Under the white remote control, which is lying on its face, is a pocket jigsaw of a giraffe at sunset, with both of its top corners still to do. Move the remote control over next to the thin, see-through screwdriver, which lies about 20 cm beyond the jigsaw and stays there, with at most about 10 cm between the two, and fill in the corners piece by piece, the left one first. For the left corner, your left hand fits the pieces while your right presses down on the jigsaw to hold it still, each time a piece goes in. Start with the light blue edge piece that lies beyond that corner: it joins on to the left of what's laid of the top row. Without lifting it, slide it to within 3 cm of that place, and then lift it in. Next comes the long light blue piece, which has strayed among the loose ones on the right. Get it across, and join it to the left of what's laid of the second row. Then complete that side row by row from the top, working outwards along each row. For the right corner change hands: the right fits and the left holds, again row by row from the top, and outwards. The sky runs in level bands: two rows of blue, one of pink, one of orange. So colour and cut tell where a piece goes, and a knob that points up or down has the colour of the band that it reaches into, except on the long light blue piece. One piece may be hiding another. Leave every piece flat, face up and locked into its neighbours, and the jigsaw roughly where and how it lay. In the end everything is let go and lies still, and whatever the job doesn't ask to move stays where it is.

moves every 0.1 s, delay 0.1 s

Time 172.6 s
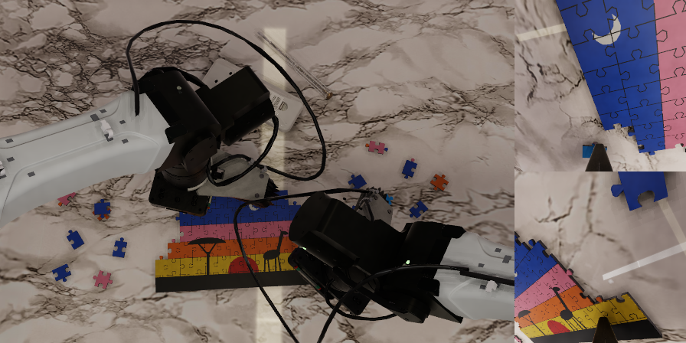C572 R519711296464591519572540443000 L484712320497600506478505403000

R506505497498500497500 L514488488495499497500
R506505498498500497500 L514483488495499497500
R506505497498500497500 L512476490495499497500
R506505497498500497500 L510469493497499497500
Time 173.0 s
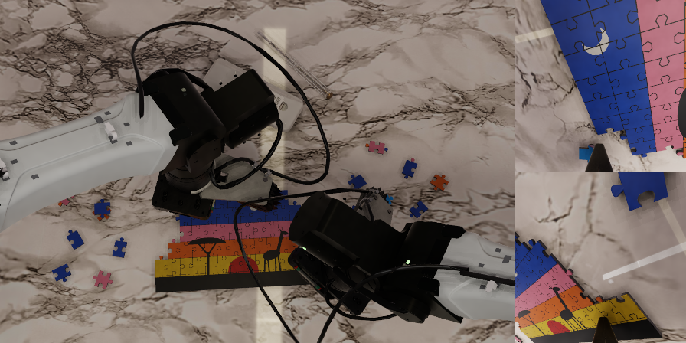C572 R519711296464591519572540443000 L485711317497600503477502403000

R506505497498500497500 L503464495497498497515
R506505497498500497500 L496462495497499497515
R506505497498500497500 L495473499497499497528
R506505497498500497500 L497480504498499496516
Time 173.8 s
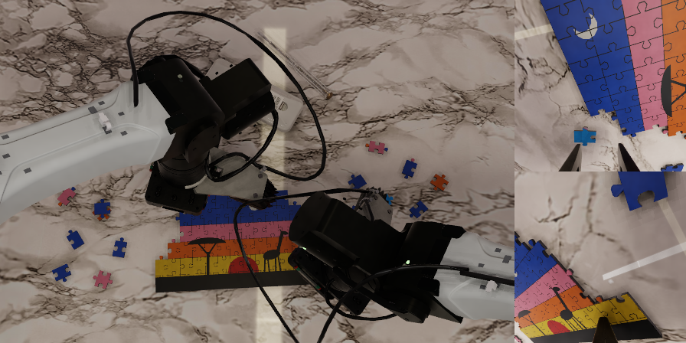C572 R519711296464591519572540443000 L483709318495600499477498403029

R506505497498500497500 L504494505499500495500
R506505497498500497500 L503497506499500496500
R506505497498500497500 L503498505498499496500
R506505498498500497500 L503501503498499497500
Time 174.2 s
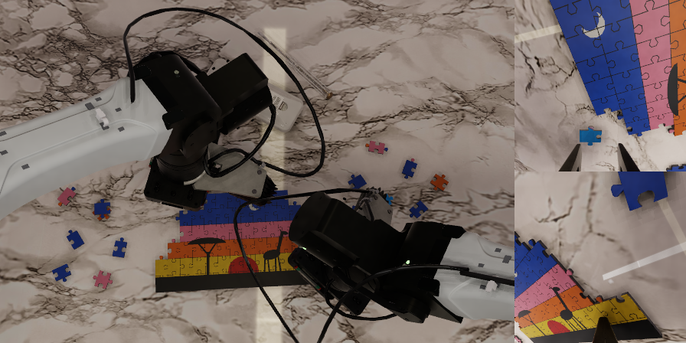C572 R519711296464591519572540443000 L483709319496600499476498403029

R506505497498500497500 L503503502497499497500
R506505497498500497500 L503502501497499497500
R506505497498500497500 L502500501498499497500
R506505498498500497500 L502498501498499497500
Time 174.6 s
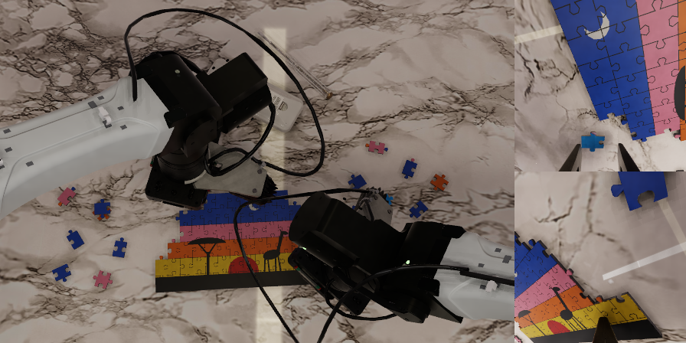C572 R519711296464591519572540443000 L483710319497600498476497403029

R506505497498500497500 L502496501498499497500
R506505497498500497500 L503495501498499497500
R506505497498500497500 L503495501498499497500
R506505497498500497500 L502495501
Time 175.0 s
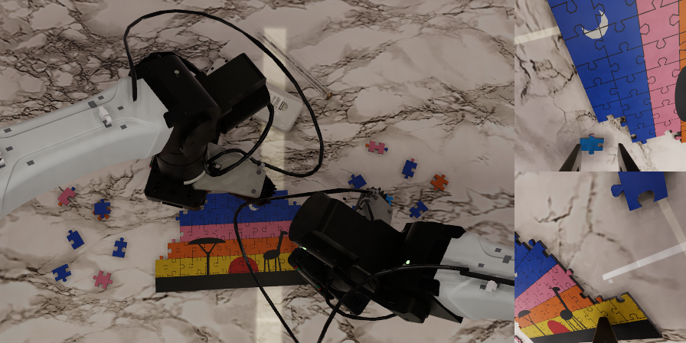C572 R519711296464591519572540443000 L483711319497600497477497403029

R506505498498500497500 L503495501
R506505497498500497500 L503495501
R506505497 L503495501
R506505497498500497500 L502495501
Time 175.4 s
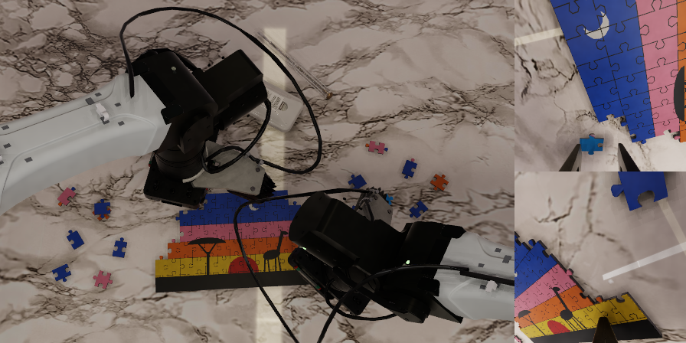C572 R519711296464591519572540443000 L483711319499600496477495403029

R506505497498500497500 L502496502
R506505497498500497500 L501496501
R506505497498500497500 L501497501
R506505497498500497500
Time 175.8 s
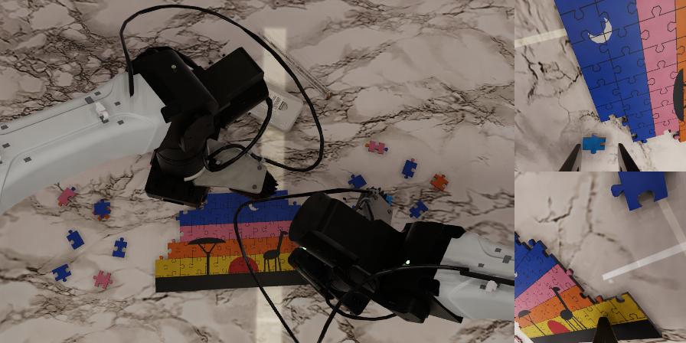C572 R519711296464591519572540443000 L484710319500600496477496403029

R506505497498500497500
R506505497498500497500
R506505497498500497500
R506505497498500497500 L497502502501504501500
R506505497498500497500 L495503503501507500500
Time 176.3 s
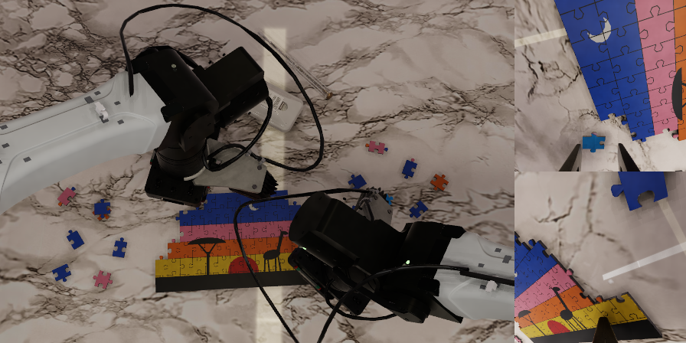C572 R519711296464591519572540443000 L483710319499600496477496403029

R506505497498500497500 L493505504501509500500
R506505497498500497500 L493505504501507501500
R506505497498500497500 L494508503501504501500
R506505497498500497500 L496510501
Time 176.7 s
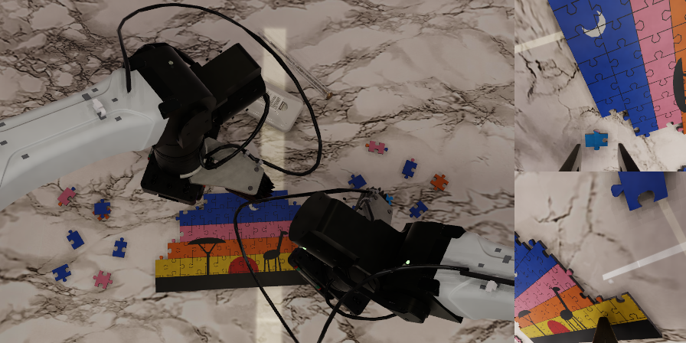C572 R519711296464591519572540443000 L483710320499600496470496405029

R506505498498500497500 L496511501
R506505497498500497500 L496512500
R506505497498500497500 L495513500
R506505497498500497500 L495513499
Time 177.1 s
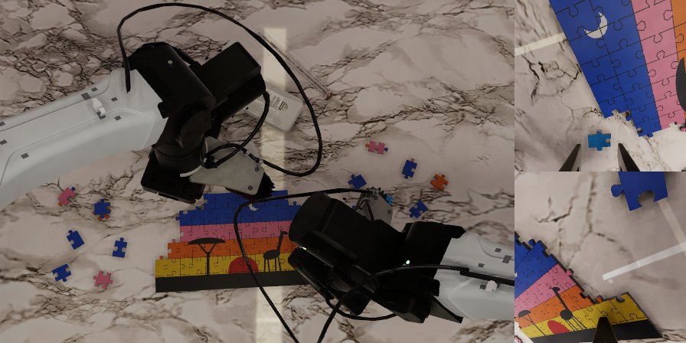C572 R519711296464591519572540443000 L483710320500600497469497405029

R506505497498500497500 L494512499
R506505497498500497500 L494512499
R506505498498500497500 L494512499
R506505497498500497500 L494512499
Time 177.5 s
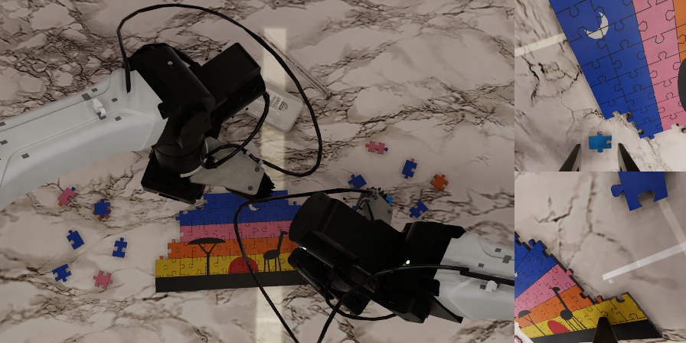C572 R519711296464591519572540443000 L483711320500600497469497405029

R506505497498500497500 L495509499
R506505497498500497500 L497506501
R506505497498500497500 L498504501
R506505497498500497500 L499503501
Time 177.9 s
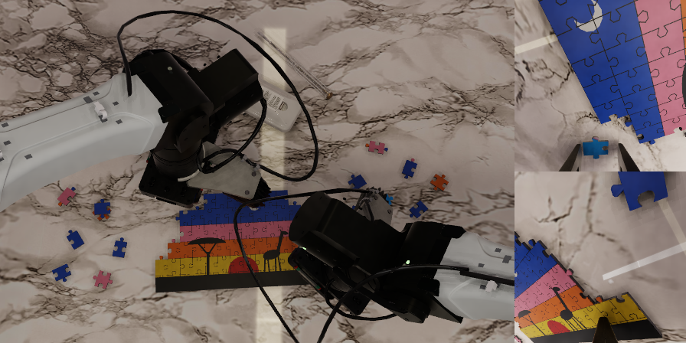C572 R519711296464591519572540443000 L482712320499600497469497405029

R506505497498500497500 L499503500
R506505497498500497500 L499502500
R506505497498500497500 L499502500
R506505497498500497500 L499502499
R506505497498500497500 L499502499
R506505497498500497500 L499502499
R506505497498500497500 L499502499
R506505497498500497500 L499502499
R506505497498500497500 L499502499
R506505497498500497500 L499501500499500500495
R506505497498500497500 L500499500499500500495
R506505497498500497500 L500499500499500500495
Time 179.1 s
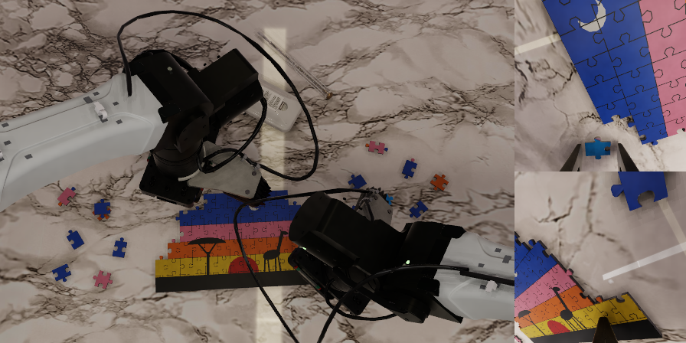C572 R519711296464591519572540443000 L482713321500600498469498405025

R506505497498500497500 L499499498499500501495
R506505497498500497500 L499496498499500501495
R506505497498500497500 L499494498499500501495
R506505497498500497500 L499494497498500501495
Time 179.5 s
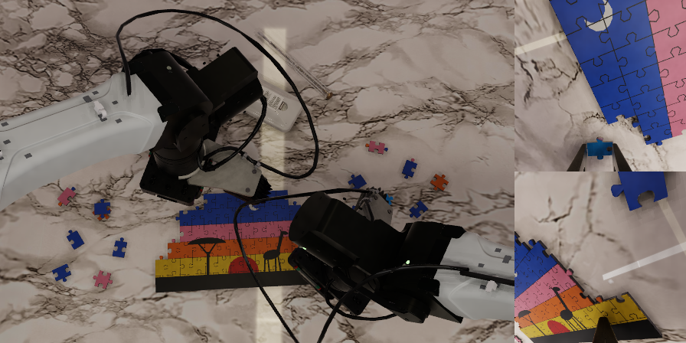C572 R519711296464591519572540443000 L482713321500600498469498405019

R506505497498500497500 L498494497498500501495
R506505497498500497500 L499494497498500501495
R506505497498500497500 L499494497498500501495
R506505497498500497500 L499483497498500501495
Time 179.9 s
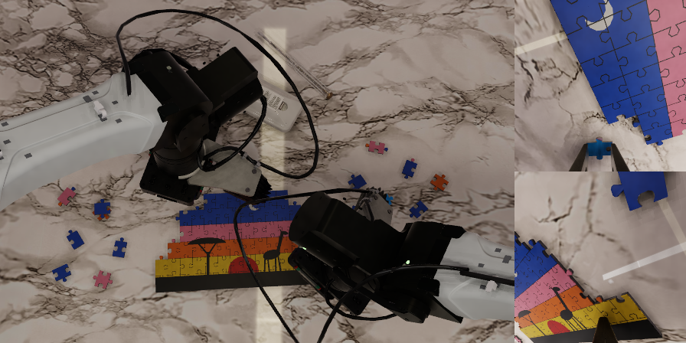C572 R519711296464591519572540443000 L482713321500600498469498405018

R506505497498500497500 L499472497498500501508
R506505497498500497500 L502463494499496500500
R506505498498500497500 L507458493500492498500
R506505497498500497500 L510465486501486498500
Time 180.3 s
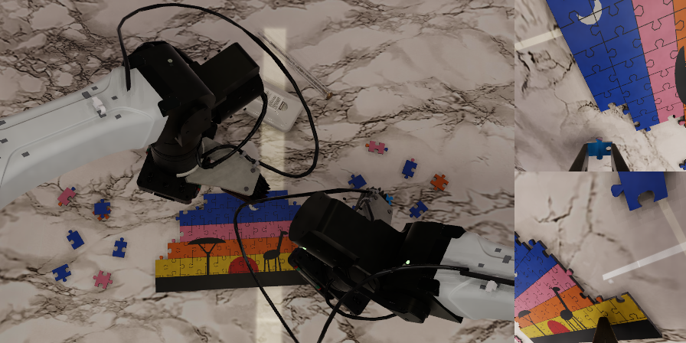C572 R519711296464591519572540443000 L481709320496600495471494405018

R506505497498500497500 L514470481501481497500
R506505497498500497500 L517480483502479496500
R506505497498500497500 L519486485503480495500
R506505497498500497500 L518490489503482494500
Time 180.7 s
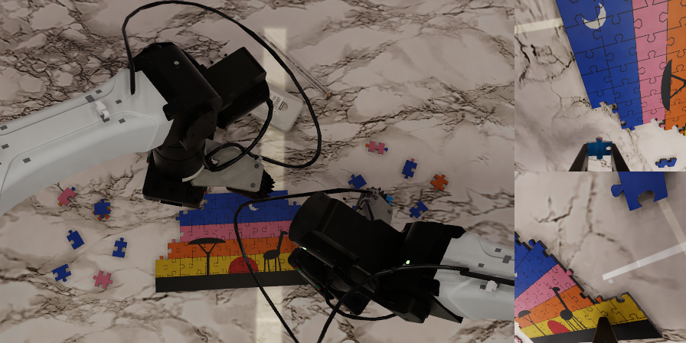C572 R519711296464591519572540443000 L482708317494600494487493401018

R506505497498500497500 L514494493503485494500
R506505497498500497500 L513495496503488493500
R506505497498500497500 L514494498503490493500
R506505497498500497500 L514494499503491493500
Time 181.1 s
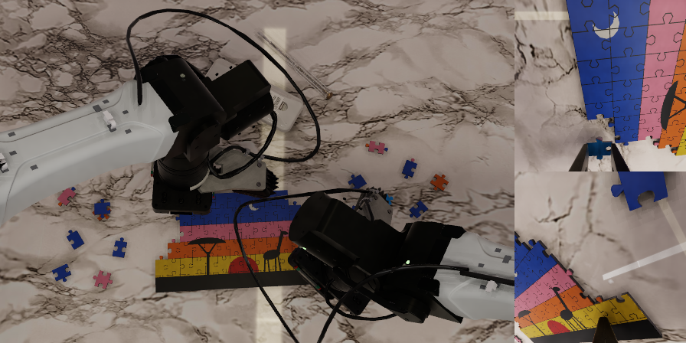C572 R519711296464591519572540443000 L482711316494600494500494400018

R506505497498500497500 L515491499502494493500
R506505497498500497500 L513493498502496494500
R506505498498500497500 L511495498501498494500
R506505497498500497500 L510495497501498495500
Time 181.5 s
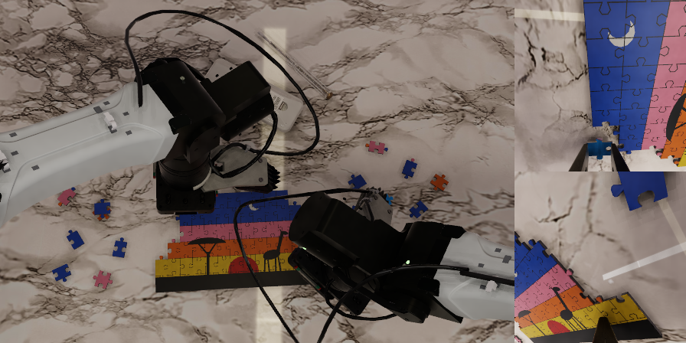C572 R519711296464591519572540443000 L483711316496600496504496400018

R506505497498500497500 L510495497501499495500
R506505497498500497500 L510493497501499495500
R506505497498500497500 L510493497501499495500
R506505497498500497500 L509492496501499495500
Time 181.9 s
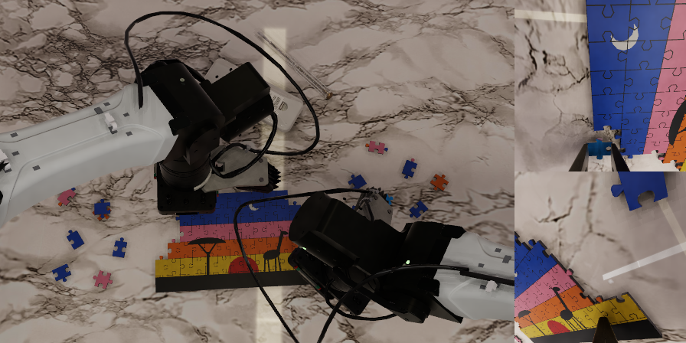C572 R519711296464591519572540443000 L484712316496600496504496400018

R506505497498500497500 L509492496501499495500
R506505497498500497500 L509491497501499496500
R506505497498500497500 L508491497501500496500
R506505498498500497500 L508491497501500496500
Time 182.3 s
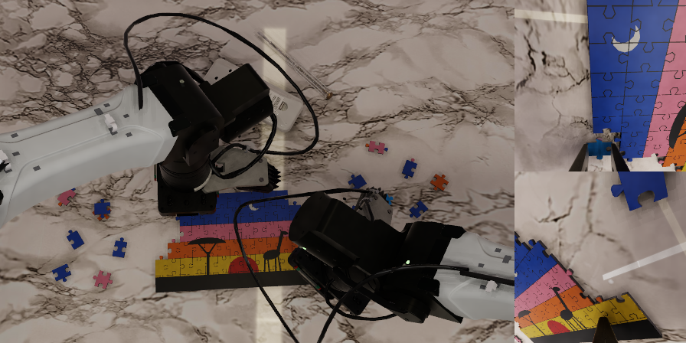C572 R519711296464591519572540443000 L484712316497600496506496400018

R506505497498500497500 L507491498501501496500
R506505497498500497500 L506493499
R506505497498500497500 L503495499
R506505497498500497500 L498499502
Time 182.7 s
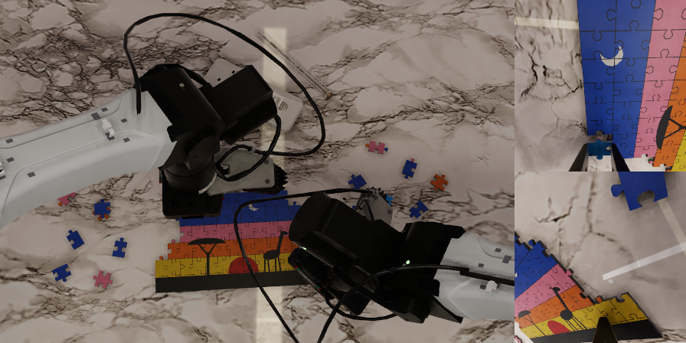C572 R519711296464591519572540443000 L487710315502600496504496400018

R506505497498500497500 L496501503
R506505497498500497500 L496501503
R506505498498500497500 L496501503
R506505498498500497500 L496501503
R506505497498500497500 L497501502
R506505497498500497500 L497501501
R506505498498500497500 L497501501
R506505498498500497500 L498501501
R506505497498500497500 L498501501
R506505497498500497500 L498501501
R506505497498500497500 L498501500
R506505497498500497500
R506505497498500497500
R506505497498500497500
R506505497498500497500
R506505497498500497500
R506505498498500497500 L500502501500499500500
R506505497498500497500 L499504501500498500500
R506505497498500497500 L499505501
R506505498498500497500 L499507501
R506505497498500497500 L499507501
R506505497498500497500 L499508501
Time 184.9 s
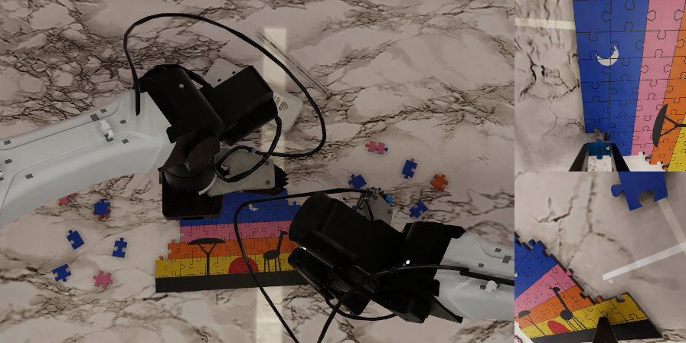C572 R519711296464591519572540443000 L486710315501600496504496400018

R506505497498500497500 L500508502
R506505497498500497500 L500508502
R506505497498500497500 L501507502
R506505497498500497500 L501507502
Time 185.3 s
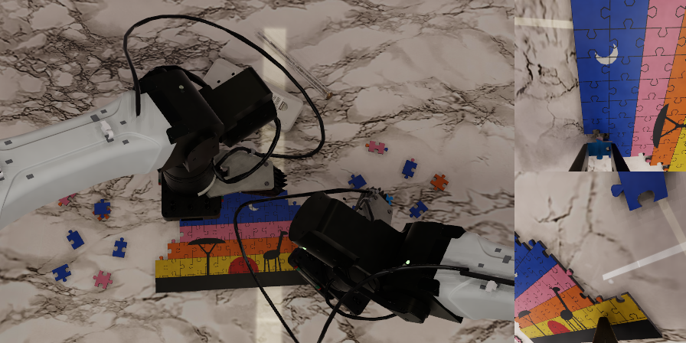C572 R519711296464591519572540443000 L486711314501600496504496400018

R506505497498500497500 L500507502
R506505497498500497500 L500506502
R506505497498500497500 L500506502
R506505497498500497500 L500504501
